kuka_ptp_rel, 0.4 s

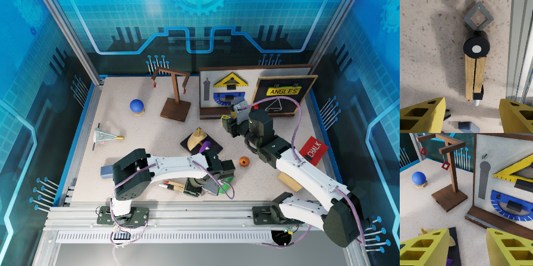R joints 31 63 44 -1 0 0, 321 -111 256, 79 49 -36, 53 -85 0, 34. L joints -70 111 81 -77 -10 29, 110 39 80, 8 32 -94, -97 23 -1, 50. Camera -158 -4 961, 50 0 -87, -1 -100 -1

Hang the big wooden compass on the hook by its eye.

R: GRIP(33.4)
L: PTP_REL {A1 0.19, A2 0.00, A3 -2.70, A4 4.49, A5 -0.50, A6 0.38}
L: GRIP(49.7)
